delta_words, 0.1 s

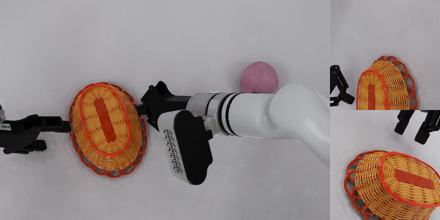R -38 740 306, -63 70 34, -26 -60 76, 0. L -186 734 254, 62 76 22, -71 65 -25, 61. Camera 781, 0 93 38, 100 0 0

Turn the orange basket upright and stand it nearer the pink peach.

R left 1 near 1 tipaway 0 L right 3 down 4 away 1 tipaway 0 close 28
